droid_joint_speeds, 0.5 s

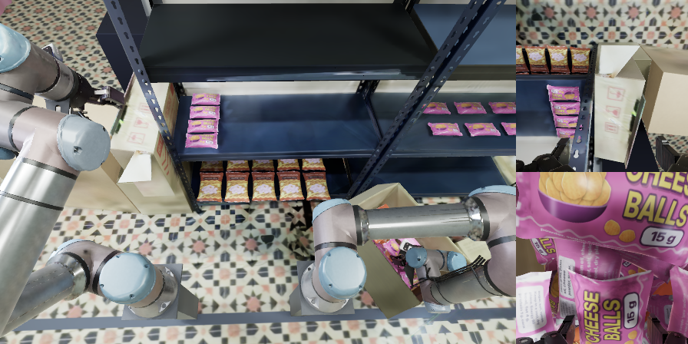R joints -4 -17 107 -167 -70 -123, 195 -732 207, 37 19 -91, -46 89 0, 75. L joints 72 -127 112 -103 -81 -16, 374 336 993, 50 1 -87, -3 100 -1, 88. Camera -147 -35 1507, 53 -3 -85, -3 -100 2

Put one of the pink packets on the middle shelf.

[0.00, 0.00, 0.00, 0.00, 0.00, 0.00, 0.28, 0.00, 0.00, 0.00, 0.00, 0.00, 0.00, 0.00]
